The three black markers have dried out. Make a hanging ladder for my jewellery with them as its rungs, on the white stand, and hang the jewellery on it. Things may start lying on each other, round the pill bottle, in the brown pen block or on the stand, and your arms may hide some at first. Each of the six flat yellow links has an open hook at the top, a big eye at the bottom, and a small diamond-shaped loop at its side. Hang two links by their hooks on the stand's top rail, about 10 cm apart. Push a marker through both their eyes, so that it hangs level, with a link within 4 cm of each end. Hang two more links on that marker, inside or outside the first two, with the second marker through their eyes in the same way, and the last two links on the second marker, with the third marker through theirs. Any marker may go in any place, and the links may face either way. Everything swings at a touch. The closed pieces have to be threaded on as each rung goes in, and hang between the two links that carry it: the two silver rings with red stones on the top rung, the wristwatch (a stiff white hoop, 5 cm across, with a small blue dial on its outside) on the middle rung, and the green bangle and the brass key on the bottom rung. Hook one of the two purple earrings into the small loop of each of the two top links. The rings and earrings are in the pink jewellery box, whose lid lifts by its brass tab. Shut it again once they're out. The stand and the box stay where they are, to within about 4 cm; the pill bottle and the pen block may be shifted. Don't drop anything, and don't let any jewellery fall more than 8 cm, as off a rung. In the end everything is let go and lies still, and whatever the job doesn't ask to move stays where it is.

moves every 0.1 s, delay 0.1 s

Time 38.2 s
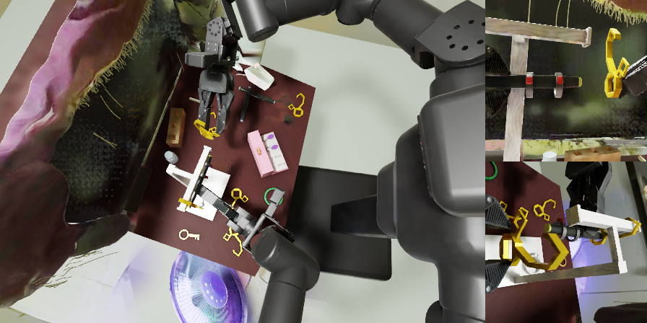C575 R476666314485561422408521534034e568622386 L468665276420503560507600504015e512608178

L501503498
L498503498
L496501498
L496499498
L498498497
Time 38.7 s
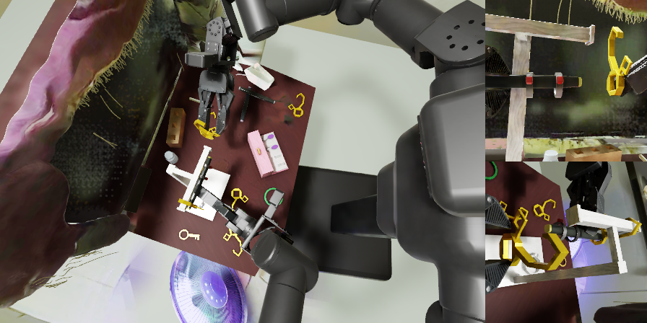C575 R476666314485561422408521534034e568622386 L468666275420504560508600504015e512608177

L500498496
L501500494
L500501494
L498503494
L498502496
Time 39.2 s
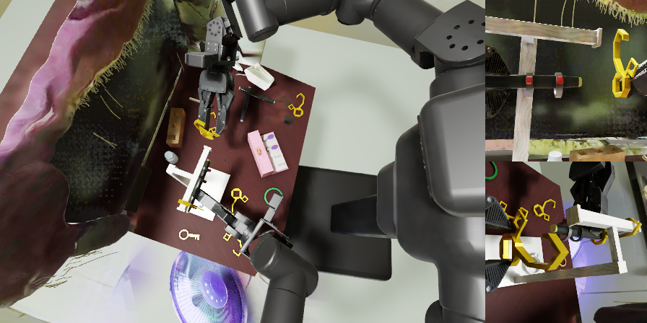C575 R476666314485561422408521534034e568622386 L467665273420503560508600505015e513607176

L499501497
hold
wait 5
R499500497
R497499493
R494499484
